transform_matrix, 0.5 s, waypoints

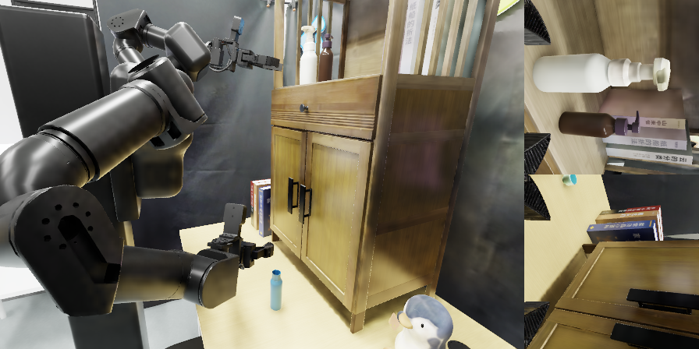R 220 -116 232, 62 71 -34, 76 -65 2, 82. L 410 111 778, 82 -54 -19, -55 -84 1, 88. Camera -26 -759 644, 37 89 -27, 92 -39 0
right matrix: 0.209 0.757 0.619 0.220 0.274 -0.654 0.706 -0.116 0.939 0.022 -0.344 0.232; gripper: 0.082
left matrix: 0.165 -0.547 0.820 0.410 -0.101 -0.837 -0.538 0.111 0.981 0.006 -0.194 0.778; gripper: 0.088

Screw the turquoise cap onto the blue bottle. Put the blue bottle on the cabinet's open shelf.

right matrix: 0.243 0.543 0.804 0.207 0.178 -0.839 0.514 -0.149 0.954 0.018 -0.301 0.152; gripper: 0.085
left matrix: 0.137 -0.760 0.636 0.341 -0.153 -0.650 -0.744 0.144 0.979 0.005 -0.206 0.767; gripper: 0.087
